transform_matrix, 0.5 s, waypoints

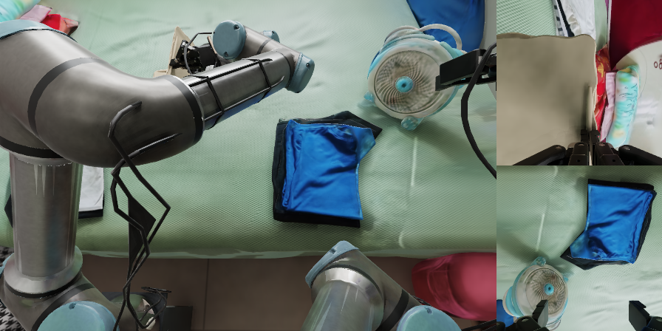R 368 -337 465, 46 1 -89, 0 100 1, 88. L 696 232 204, 22 91 -36, -1 37 93, 5. Camera 60 -10 802, 44 3 -90, 1 -100 -3
right matrix: -0.886 0.000 0.463 0.368 0.007 1.000 0.012 -0.337 -0.463 0.014 -0.886 0.465; gripper: 0.088
left matrix: -0.976 -0.010 0.220 0.696 0.200 0.375 0.905 0.232 -0.091 0.927 -0.363 0.204; gripper: 0.005

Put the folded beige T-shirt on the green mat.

left matrix: -0.975 -0.017 0.221 0.692 0.215 0.166 0.962 0.191 -0.053 0.986 -0.158 0.209; gripper: 0.000
